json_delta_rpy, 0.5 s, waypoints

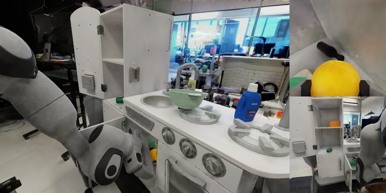R 678 -23 45, 71 -38 -60, -64 -70 -31, 53. Camera 245 -278 484, 77 55 -32, 59 -81 3

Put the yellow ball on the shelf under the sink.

{"arm": {"position": {"x": 7.4, "y": 3.4, "z": -0.3}, "rotation": {"roll": 0.6, "pitch": 0.1, "yaw": -0.8}, "grip": 0.99}}
